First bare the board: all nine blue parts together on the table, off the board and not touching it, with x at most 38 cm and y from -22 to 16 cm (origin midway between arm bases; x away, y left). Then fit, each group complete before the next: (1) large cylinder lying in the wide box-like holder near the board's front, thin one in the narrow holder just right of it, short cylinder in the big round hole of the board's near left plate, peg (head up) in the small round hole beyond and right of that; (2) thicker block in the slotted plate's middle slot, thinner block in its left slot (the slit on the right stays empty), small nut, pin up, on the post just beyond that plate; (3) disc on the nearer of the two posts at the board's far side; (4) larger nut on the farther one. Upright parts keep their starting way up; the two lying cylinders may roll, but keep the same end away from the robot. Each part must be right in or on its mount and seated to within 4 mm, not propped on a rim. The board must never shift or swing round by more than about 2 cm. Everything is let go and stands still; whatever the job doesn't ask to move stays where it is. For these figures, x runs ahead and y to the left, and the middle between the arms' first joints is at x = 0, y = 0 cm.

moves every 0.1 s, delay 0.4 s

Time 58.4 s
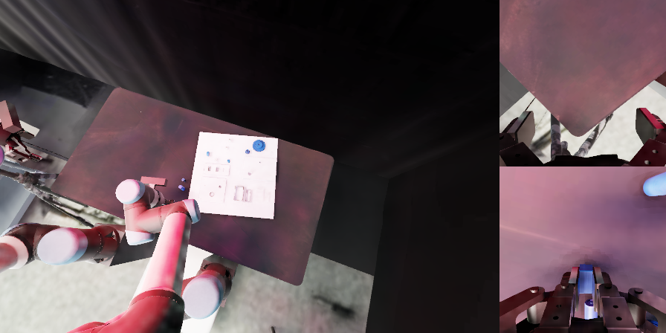C572 R408738275500600500600500492011 L318673312500600500552500415085

R516467512501500500516
R532465523
R551476537
R559489542
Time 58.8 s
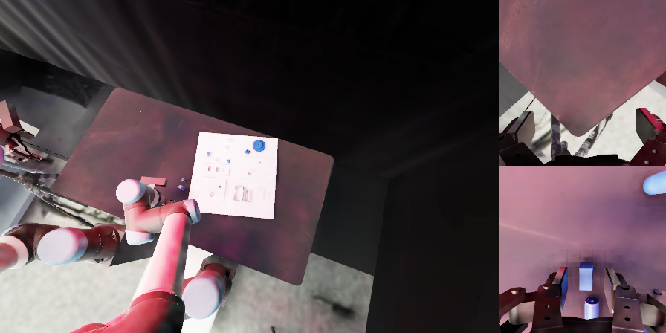C572 R408735275500600499600500492043 L318673312500600500552500415085

R565498546
R565498546
R565498546
R565499546
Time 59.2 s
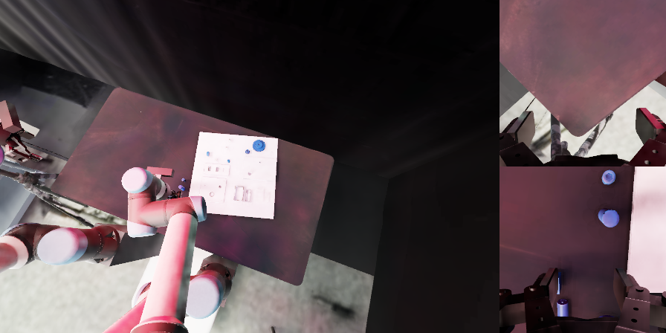C572 R423727285500600500600500492047 L318673312500600500552500415085

R565499546
R566499545
R566499545
R566499545
